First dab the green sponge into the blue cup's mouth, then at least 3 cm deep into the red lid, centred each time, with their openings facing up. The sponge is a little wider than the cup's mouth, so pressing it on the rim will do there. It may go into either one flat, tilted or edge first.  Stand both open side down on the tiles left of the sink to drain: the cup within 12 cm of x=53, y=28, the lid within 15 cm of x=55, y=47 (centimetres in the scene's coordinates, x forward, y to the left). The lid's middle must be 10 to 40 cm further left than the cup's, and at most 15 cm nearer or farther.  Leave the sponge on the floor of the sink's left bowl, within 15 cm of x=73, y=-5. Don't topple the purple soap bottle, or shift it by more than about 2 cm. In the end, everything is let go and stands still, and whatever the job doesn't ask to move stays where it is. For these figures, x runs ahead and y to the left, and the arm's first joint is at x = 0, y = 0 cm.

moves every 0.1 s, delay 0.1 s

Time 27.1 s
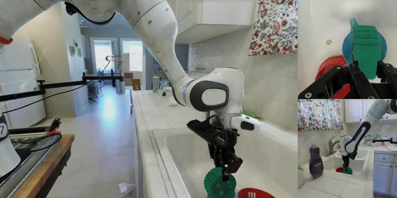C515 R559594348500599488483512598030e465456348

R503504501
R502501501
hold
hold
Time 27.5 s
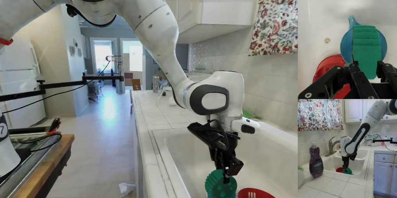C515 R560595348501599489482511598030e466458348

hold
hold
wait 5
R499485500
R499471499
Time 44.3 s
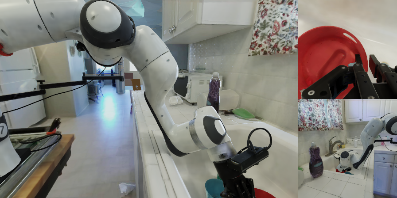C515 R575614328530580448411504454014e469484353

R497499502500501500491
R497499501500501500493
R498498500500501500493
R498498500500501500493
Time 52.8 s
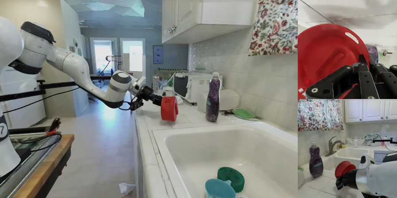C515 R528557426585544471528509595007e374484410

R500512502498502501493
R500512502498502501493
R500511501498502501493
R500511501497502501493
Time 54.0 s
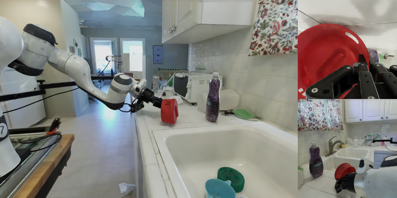C515 R529560427584544469530511595007e376486410

R498500500
R498500500
R498500500
R498500500
R498499500
R498499500
R498499500500501500529
R498499500500501500529
R498499500500500500528
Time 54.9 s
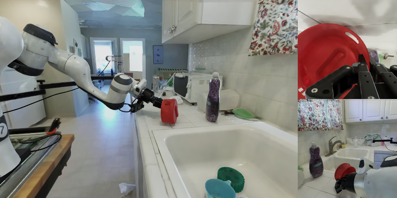C515 R529560427584544468530511595013e376486410

R498499500500500500518
R499499500500500500509
hold
hold
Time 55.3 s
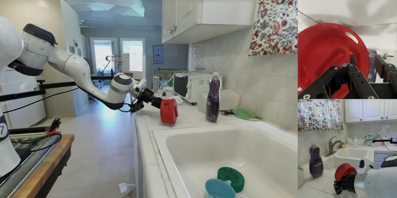C515 R528560427584544468530511595036e375485410

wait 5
R488492503
R476485508
R465475510502500502500
R459468509504499505500
R466465500507498512500
R477465490510496519500
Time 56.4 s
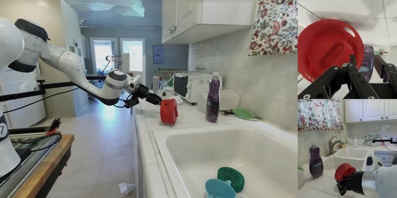C515 R520554431584545470529509595036e369479408

R487467483512495524509
R493468482515493527509
R495472482517492528507
R496475484518491529500
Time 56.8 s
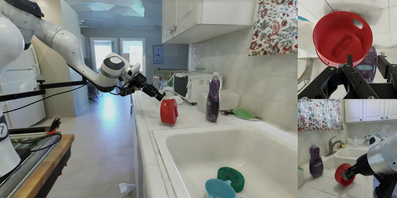C515 R516544426576561476526506596045e372456403

R498479485519491528500
R499481486520491528500
R502486487520490527500
R506488487521490526500
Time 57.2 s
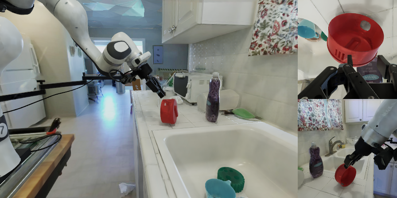C515 R517540418558581488521499598045e390429389

R510490485521491525500
R514491483520492524500
R518491483519492523500
R521494485518493522500
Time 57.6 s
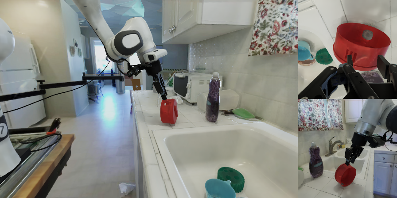C515 R519540411534594507516487598045e411415367

R523501487516493522500
R524509489515493522500
R525516492514494522500
R529522495513494521500
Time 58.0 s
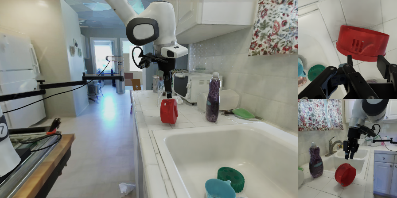C515 R523536406510596526514473595045e420413357

R532527497512495522500
R535532499512495522500
R536534501513495522500
R538535501513495522500
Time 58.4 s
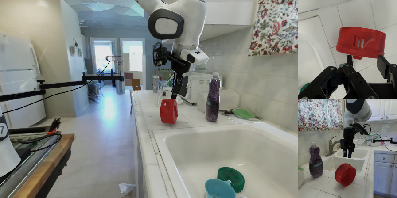C515 R527536403487591539515463592045e431419357

R537536501513495522500
R536535502512496520500
R532533503510497517500
R528532504509497514500
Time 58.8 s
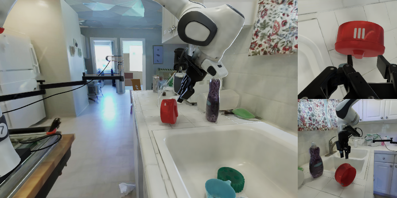C515 R533538401466581548519456588045e447432357

R524529506508498512500
R522527506507499511500
R521526505507499511500
R518525505505500509500
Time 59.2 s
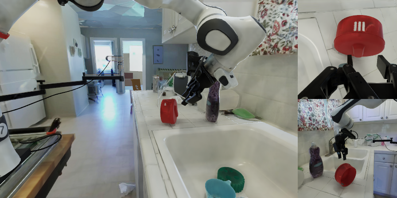C515 R537541401456573551520452586045e457444355

R517525504505501509500
R516525505505502509500
R513524505504502508500
R512523505503502506500
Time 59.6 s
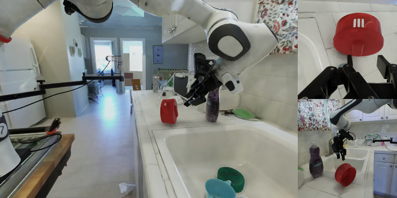C515 R540542401450569553521450584045e462452353

R509522505502503504500
R508521506502503504500
R506520506502503504500
R505520506502503504500
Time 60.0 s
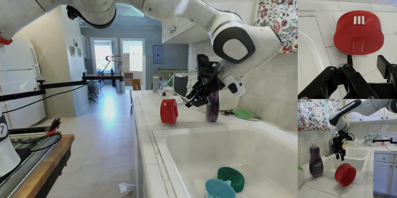C515 R541542401449567553522450584045e464456352

R504520503501503503500
R503518502
R501513501
R501506501
